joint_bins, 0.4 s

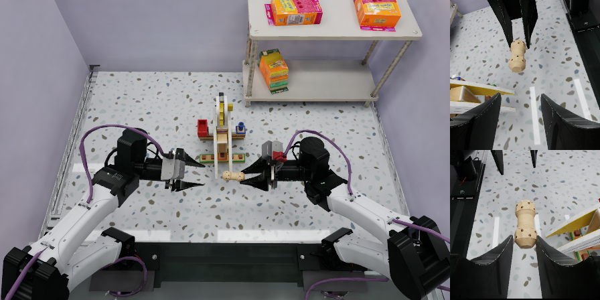R joints 30 63 26 23 -57 -13, 188 -42 182, 5 99 -13, 100 -5 2, 27. L joints -23 54 35 -11 64 43, 178 79 207, 1 -98 -21, -96 5 -27, 49. Camera -170 15 961, 49 0 -87, 0 -100 1

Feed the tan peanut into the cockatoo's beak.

136 133 130 132 133 131 0 128 128 128 128 128 128 148
